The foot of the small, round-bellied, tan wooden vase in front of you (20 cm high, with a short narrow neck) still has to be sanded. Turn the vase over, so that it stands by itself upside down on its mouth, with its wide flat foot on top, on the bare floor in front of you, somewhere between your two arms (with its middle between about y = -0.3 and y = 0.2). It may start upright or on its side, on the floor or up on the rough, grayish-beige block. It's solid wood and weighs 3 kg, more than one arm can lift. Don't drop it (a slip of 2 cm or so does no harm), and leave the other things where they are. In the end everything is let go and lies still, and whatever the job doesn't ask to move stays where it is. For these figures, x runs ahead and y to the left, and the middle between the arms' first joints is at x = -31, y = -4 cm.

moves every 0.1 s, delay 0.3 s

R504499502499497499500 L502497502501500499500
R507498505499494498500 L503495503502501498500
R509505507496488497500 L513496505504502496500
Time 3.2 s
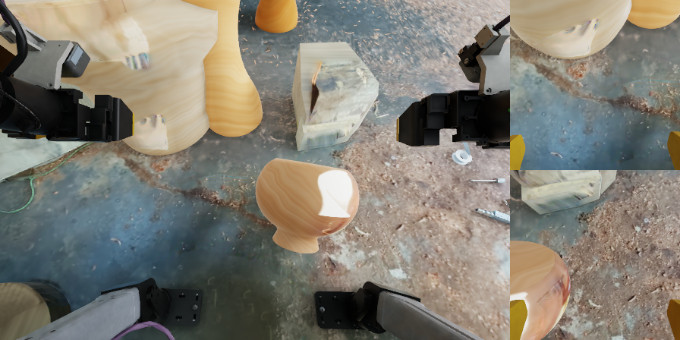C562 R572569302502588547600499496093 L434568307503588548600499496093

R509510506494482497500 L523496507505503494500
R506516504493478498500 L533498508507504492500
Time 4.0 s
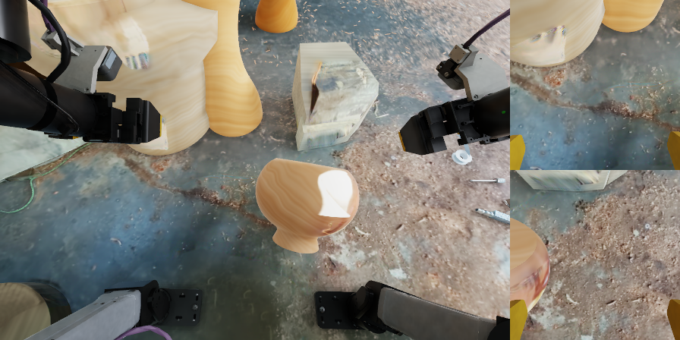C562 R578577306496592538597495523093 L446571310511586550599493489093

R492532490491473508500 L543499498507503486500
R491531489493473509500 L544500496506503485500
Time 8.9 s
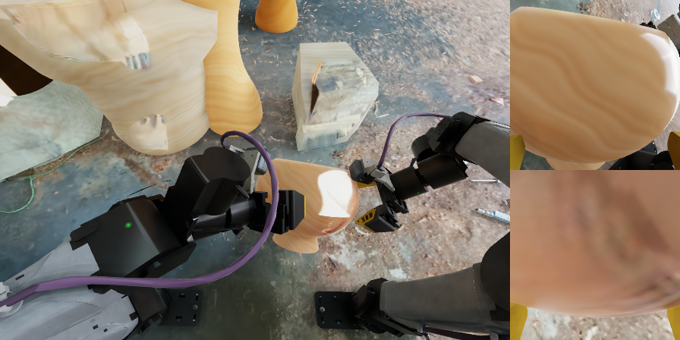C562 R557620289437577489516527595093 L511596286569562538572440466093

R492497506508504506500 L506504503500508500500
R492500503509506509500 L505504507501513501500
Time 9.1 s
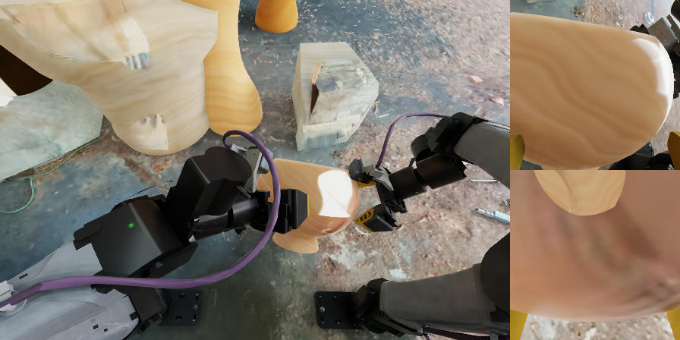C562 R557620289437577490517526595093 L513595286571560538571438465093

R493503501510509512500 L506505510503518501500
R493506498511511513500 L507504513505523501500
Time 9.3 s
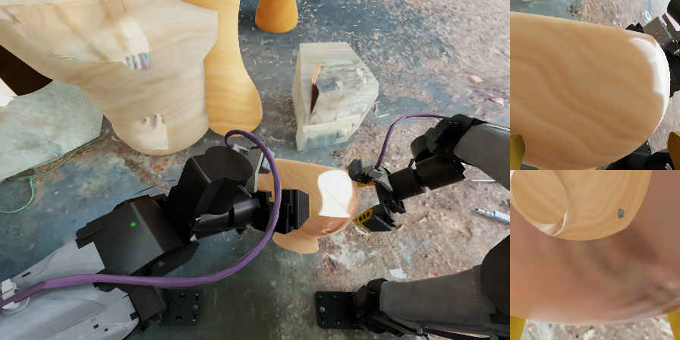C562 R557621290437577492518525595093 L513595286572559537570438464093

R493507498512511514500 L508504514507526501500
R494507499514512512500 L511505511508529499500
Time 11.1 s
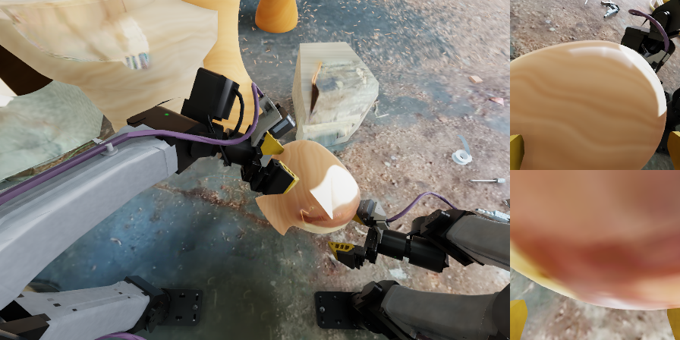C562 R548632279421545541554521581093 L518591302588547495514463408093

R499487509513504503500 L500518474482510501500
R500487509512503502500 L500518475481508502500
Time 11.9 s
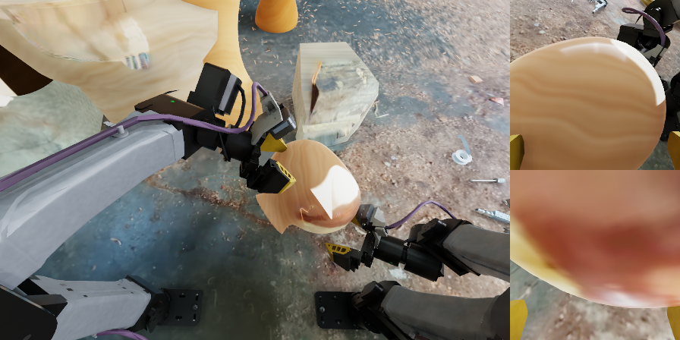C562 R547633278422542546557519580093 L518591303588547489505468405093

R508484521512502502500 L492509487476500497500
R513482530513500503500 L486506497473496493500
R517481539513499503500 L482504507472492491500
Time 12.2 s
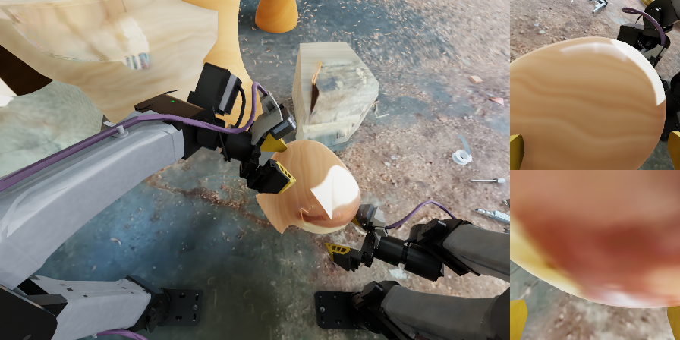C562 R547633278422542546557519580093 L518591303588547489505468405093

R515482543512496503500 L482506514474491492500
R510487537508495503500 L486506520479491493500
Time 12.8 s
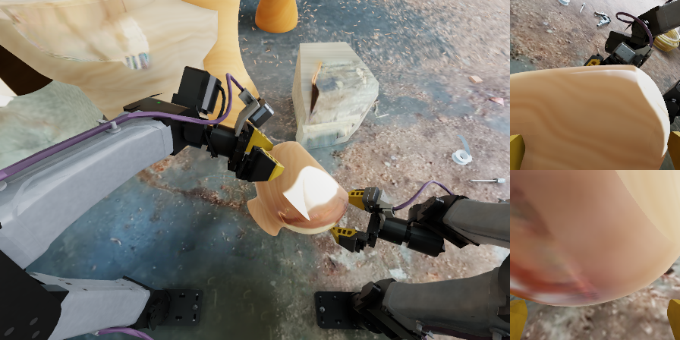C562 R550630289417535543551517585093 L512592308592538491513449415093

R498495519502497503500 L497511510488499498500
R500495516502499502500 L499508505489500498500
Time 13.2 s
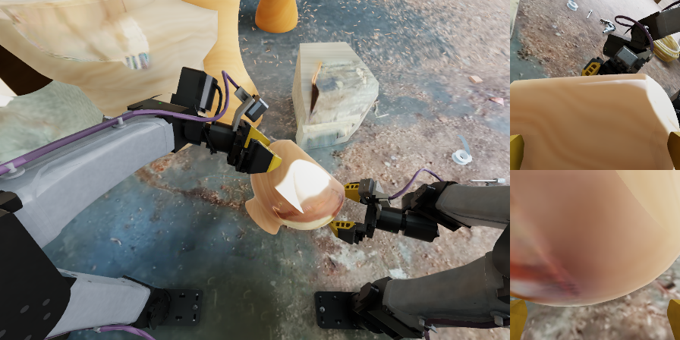C562 R548630292413534536544519588093 L510594312593536494516444418093

R496495516503498501500 L501510504490501500500
R496495516504498501500 L501511502490501501500
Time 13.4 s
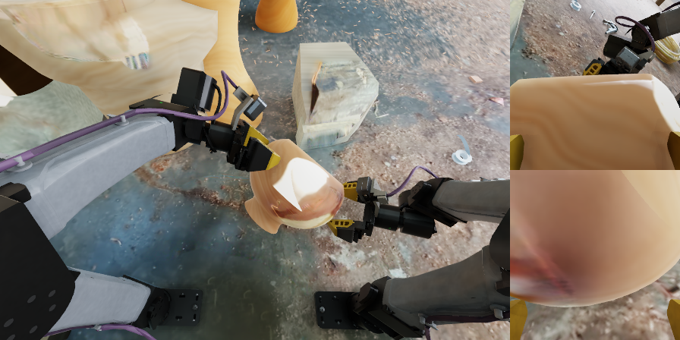C562 R547630292412534534542521588093 L510594313593536494517443419093

R499494517505499502500 L501511501490502501500
R502494517506501501500 L501510498490502501500
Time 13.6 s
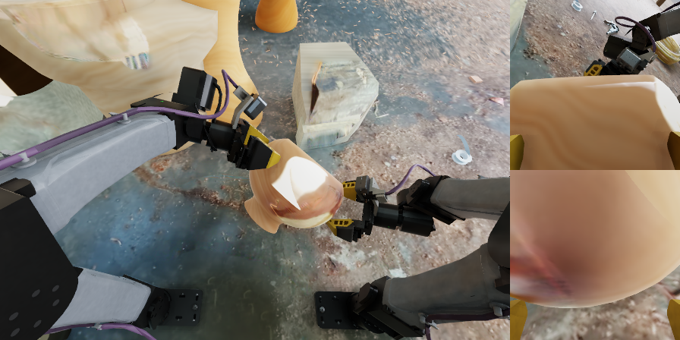C562 R546630292411534531540522589093 L510595314593536494517443420093

R505494518507502500500 L500509497490502500500
R507493519508503499500 L500508495490502500500
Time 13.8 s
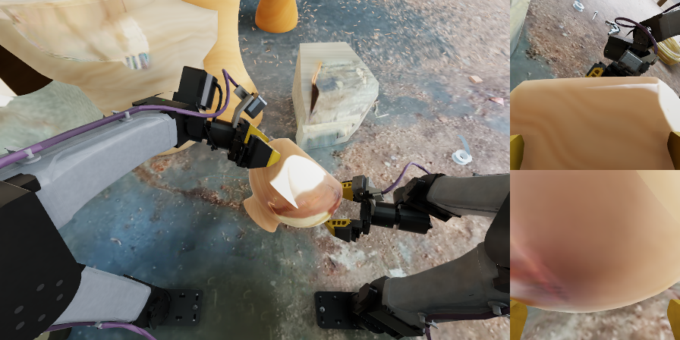C562 R545630292410534528537524589093 L510595315593536495517443420093

R507493519508503499500 L500508495490502500500
R507494519508503499500 L500508495490502500500
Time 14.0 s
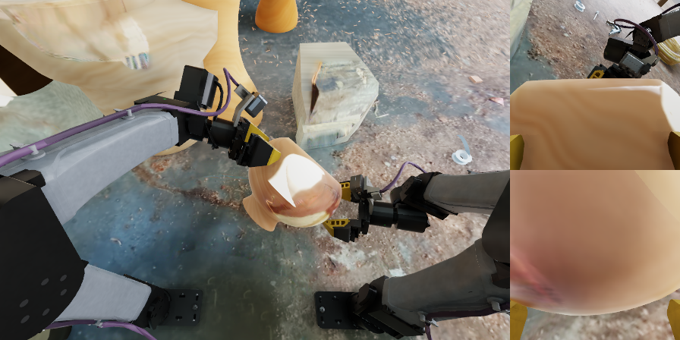C562 R544630292410533527536526589093 L510595316593536495518443420093

R507494518509503499500 L500508494491502500500
R507494518510503499500 L499507493492502500500
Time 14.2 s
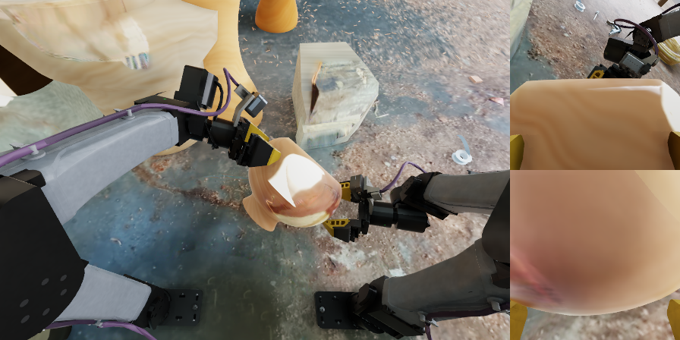C562 R544630292410533527536527589093 L510595316593536495518443420093

R507494518510503499500 L499507492492501501500
R507495518510502499500 L499507491492501501500
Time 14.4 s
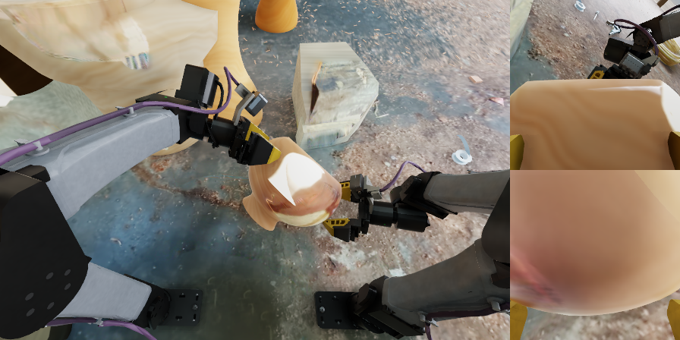C562 R544630292409533526536528589093 L511596317593536494517442420093

R507495518510502499500 L500507491493501501500
R508495518510502499500 L500507491493501501500
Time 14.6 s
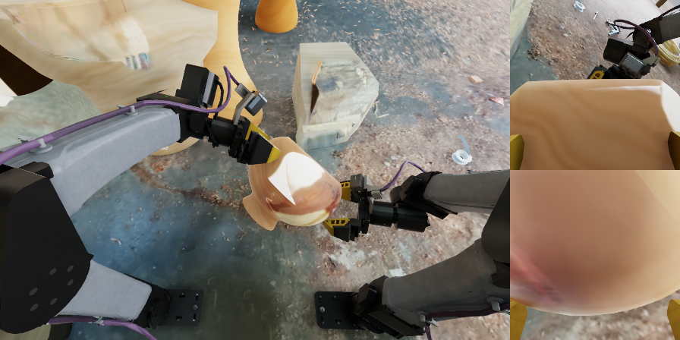C562 R544630292409533527536528589093 L511596317593536494517442421093

R507495517510503499500 L500507491493501501500
R508495517510503498500 L500507491493501501500
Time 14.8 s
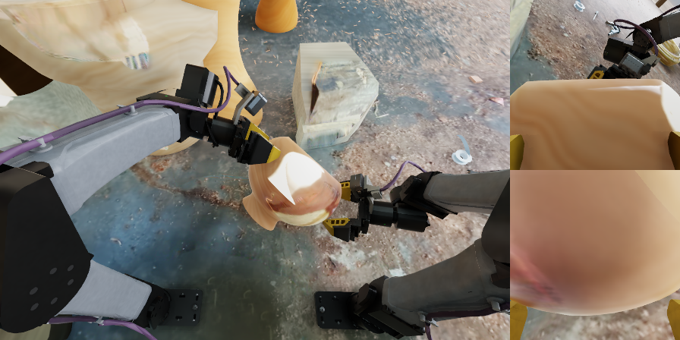C562 R544630292409533526536528589093 L510596317593536494517441421093

R508495517510503498500 L500507491493501501500
R508495517510503498500 L500507491493501501500
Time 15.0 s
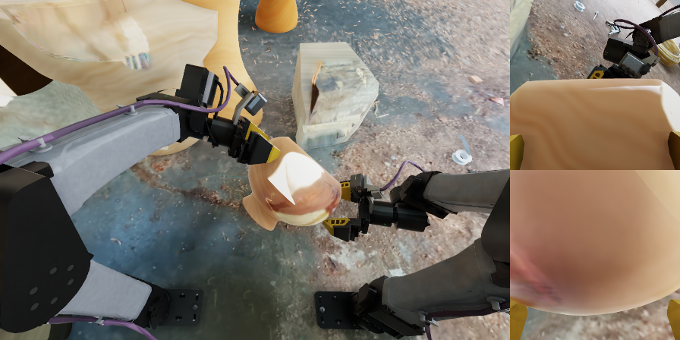C562 R544630292409533526536528589093 L510596317593536494517441421093

R507497517512499495500 L499503488497502502500
R506499517514496491500 L497500485501502503500
R507499518517492487500 L497496481507503505500
R508499520519489484500 L496493479512504506500
R505496517518490487500 L497496475509504507500
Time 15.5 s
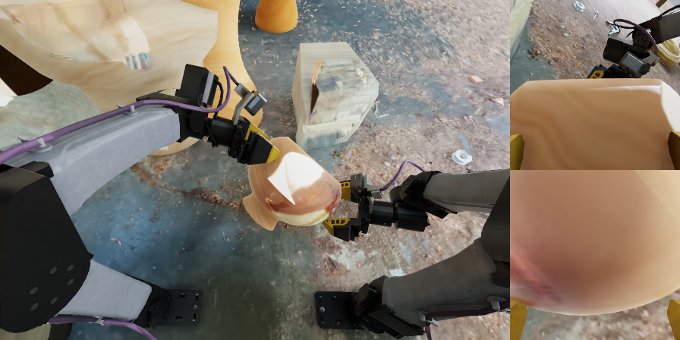C562 R544630292409533526536528589093 L510596317593536493517442421093

R501492514515493491500 L497499472504504507500
R496484511511498500500 L498502469496505505500
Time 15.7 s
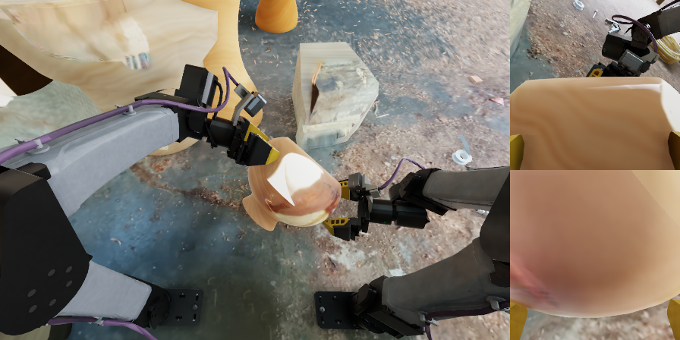C562 R544630292409536522533526591093 L510596316593537493517444419093

R491475508508501507500 L499505464490505504500
R487466509506503513500 L501504460485506503500
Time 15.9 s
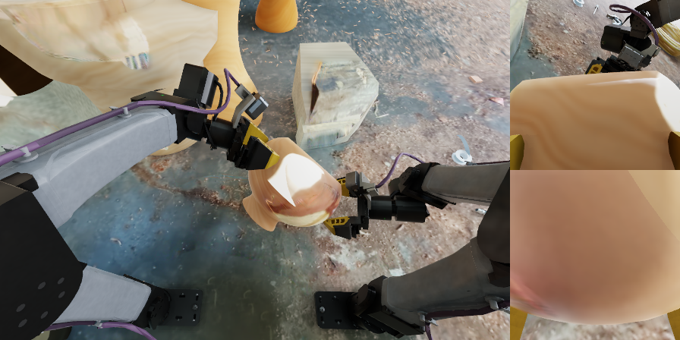C562 R544630292410539518529522593093 L510595314592540494517449416093

R483457509505505517500 L502504455482507502500
R482457508506505517500 L500504454483507502500
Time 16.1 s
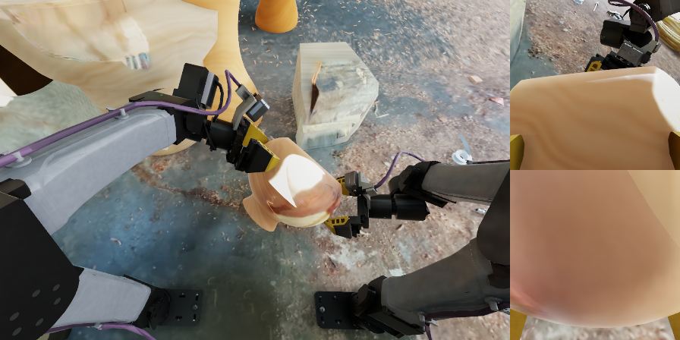C562 R544630293410540518528521594093 L510595314591541494516452414093

R481457506507506516500 L499504454483508502500
R479453503509506514500 L494503451485509504500
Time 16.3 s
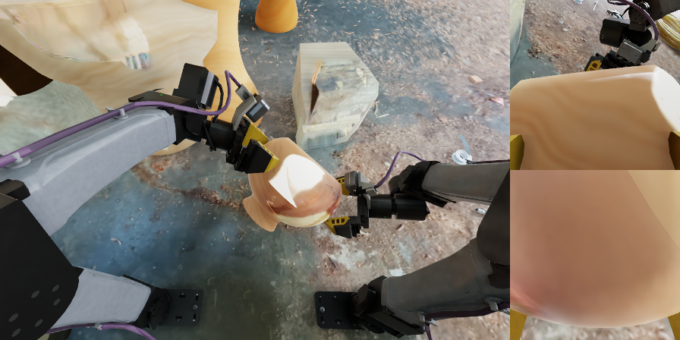C562 R544630293410541517527520594093 L510595313591541494516453413093

R477450500511506513500 L490503449486511506500
R474447496514505511500 L485503446489513508500
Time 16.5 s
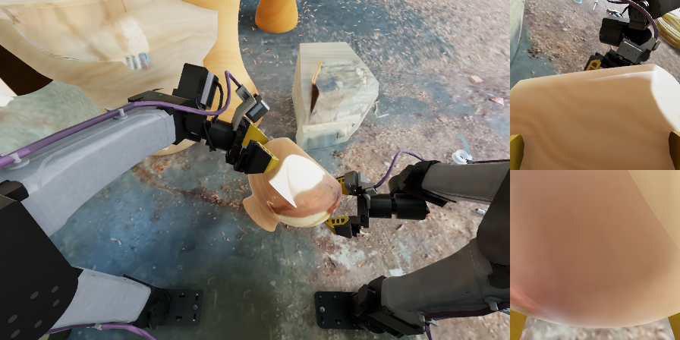C562 R544630293410541517527520594093 L509595313591542494516453413093

R471445492516504510500 L481503445491515510500
R469444489519502509500 L477504444494516512500
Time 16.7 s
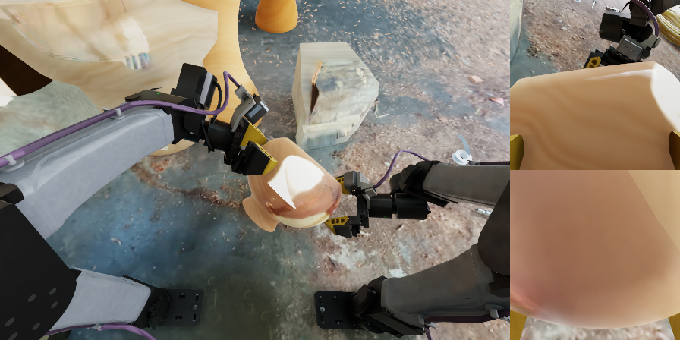C562 R544629293412543518528517595093 L508594312590543493514455412094

R467444486521500508500 L474505444496517513500
R465445485523498507500 L473506445499518514500
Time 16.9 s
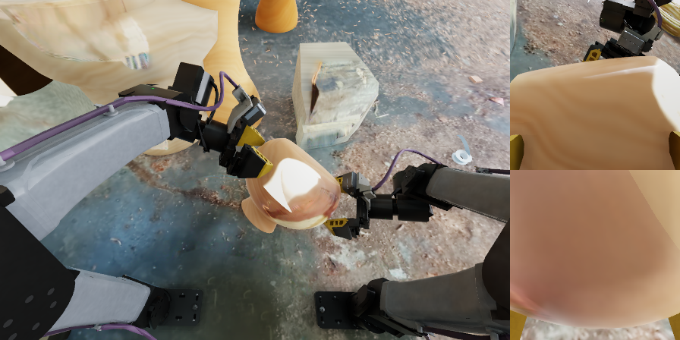C562 R543627292414547521529511595093 L506594310589545491512458410094

R464447484524496506500 L472507448501518514500
R463450485526494505500 L473507451503517513500
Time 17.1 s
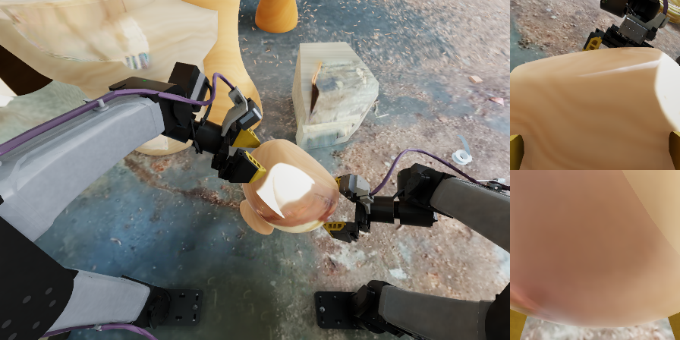C562 R542624290418552525531504595093 L503593307587548488507463408094

R463453486527492504500 L475507455505516511500
R463457488528492503500 L477507460507514510500
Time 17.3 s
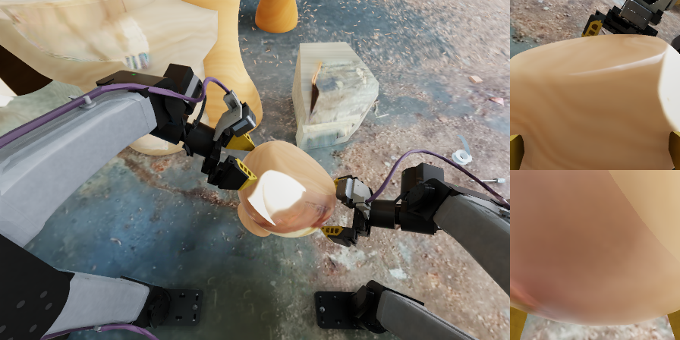C562 R540621287423556530533496594093 L499593303584553485503468405094

R465461489528491500500 L480507464509513507500
R466464492528492499500 L483507468511512505500
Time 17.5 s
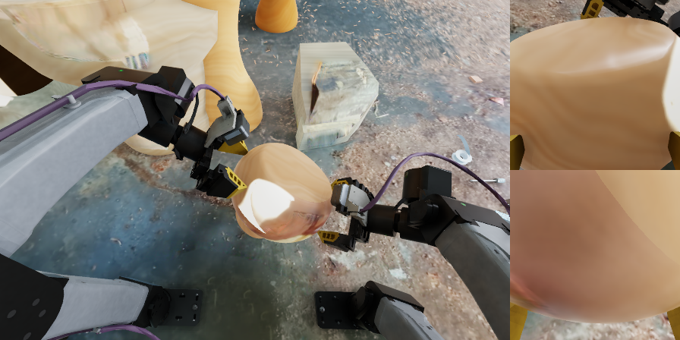C562 R538618285427559534534487593093 L495593299579559484499474403094

R468466494527493498500 L486507472513511503500
R469469498527496498500 L490506477516510501500
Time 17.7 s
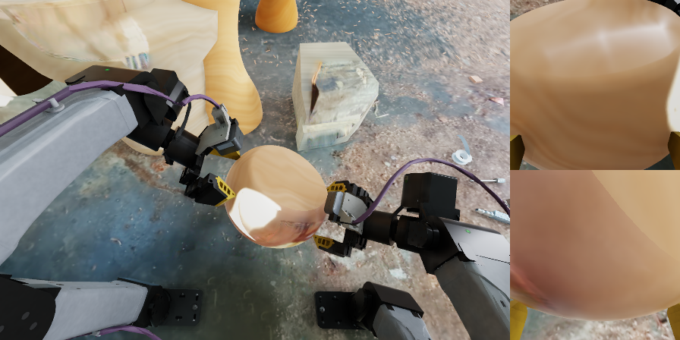C562 R535615282430560539533478592093 L490594296574565484496480402094

R471470500526499498500 L494506481518510499500
R471473501524499500500 L496507483517509498500
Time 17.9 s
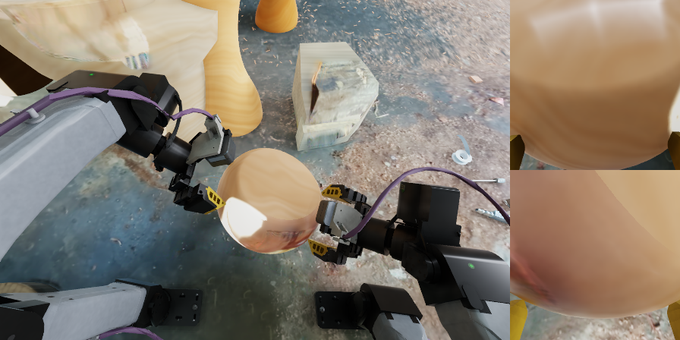C562 R532613280434561544531469590093 L486595293570570486494486401094

R471477501520500502500 L500508485516509496500
R473482501516500504500 L503509485511508495500
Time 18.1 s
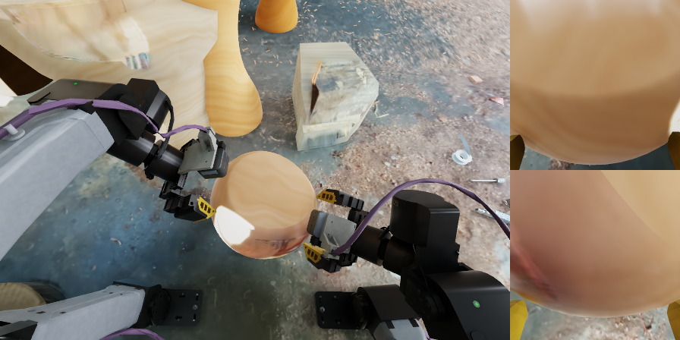C562 R529611277437561548528460587093 L481597290565575489491493401094

R477486502513500505500 L507508486507507494500
R480489500510499506500 L510508485504506493500
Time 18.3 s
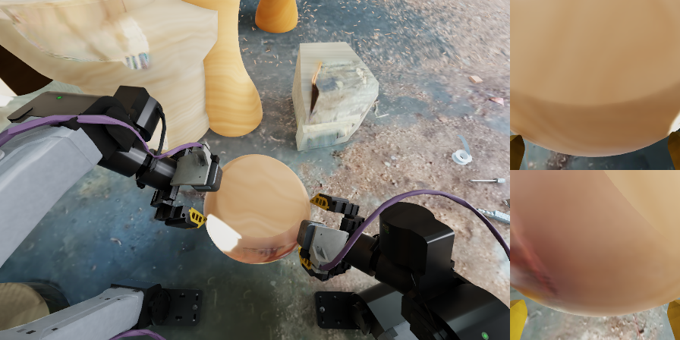C562 R525610275439560551524452585093 L477600288559581494489500401094

R500500500500500500500 L500500500500500500500
R500500500500500500500 L500500500
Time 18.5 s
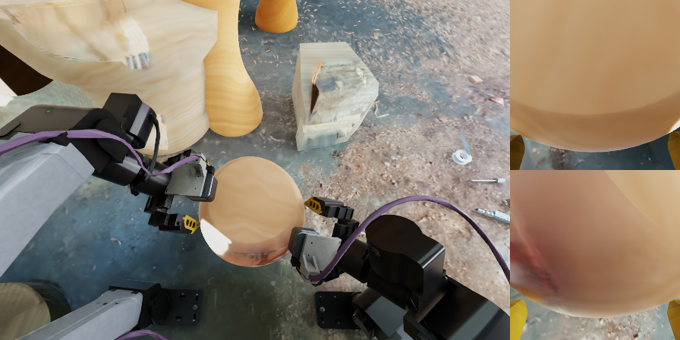C562 R523609274441560555523447582093 L474602287556583497488504401094

R499499499 L501499500497500500500
R499497500 L501498498
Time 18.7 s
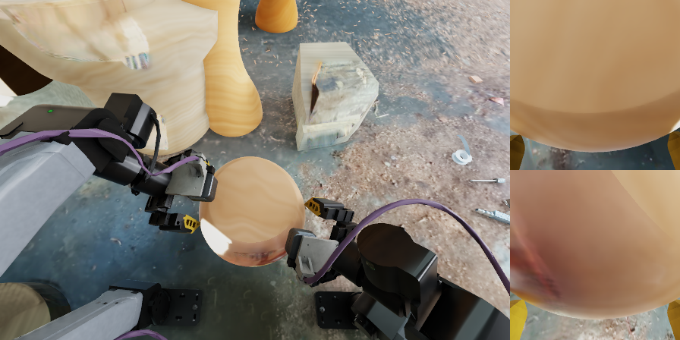C562 R523610274444560558524445580094 L474602287556583498488506401094

R499497501 L501497498
R499497501 L501498498
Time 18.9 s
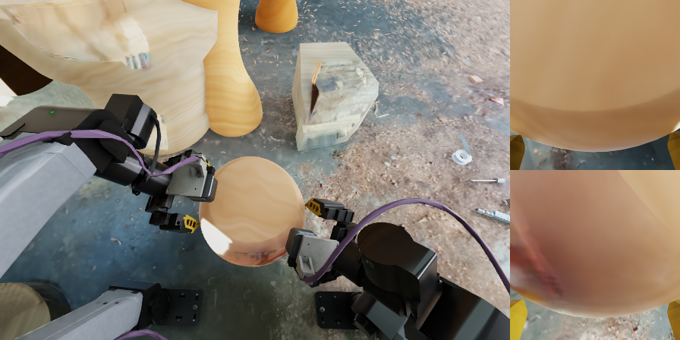C562 R523610274444561557525447581094 L474603287555583497487505401094

R505496500 L494496499500497499500
R512495499 L488495500500495498500
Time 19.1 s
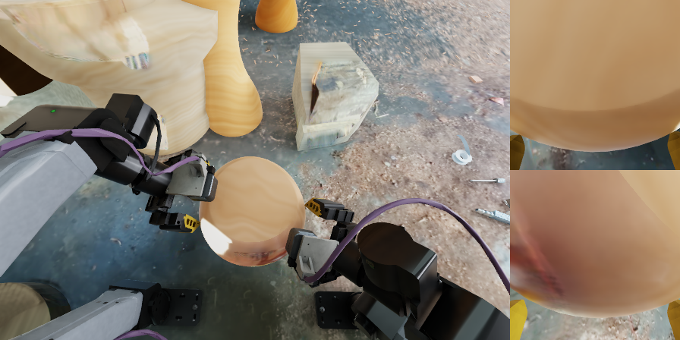C562 R523610274444561556525447581094 L474603287555583497487504401094

R522491497502502502500 L478491501499489496500
R531485498503507503500 L470487501498483495500
R531478499505509504500 L471483499497480494500
